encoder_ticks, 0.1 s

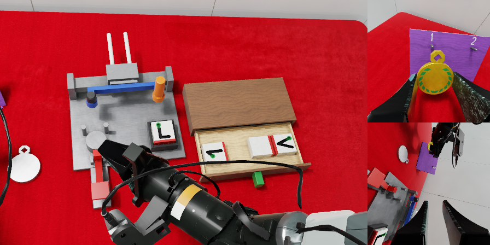R joints 65 94 -26 22 -49 -110, 236 15 163, 65 71 -26, 7 29 96, 24. L joints -10 104 -19 -26 -50 -5, 360 323 72, 83 28 -49, 36 -93 8, 55. Camera 4 4 690, 46 -17 -87, -11 -99 13
2787,3112,1753,2293,1486,795,24,1935,3231,1832,1750,1482,1993,55

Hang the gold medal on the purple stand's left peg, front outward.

2787,3112,1753,2293,1486,795,25,1947,3263,1814,1749,1443,2018,41
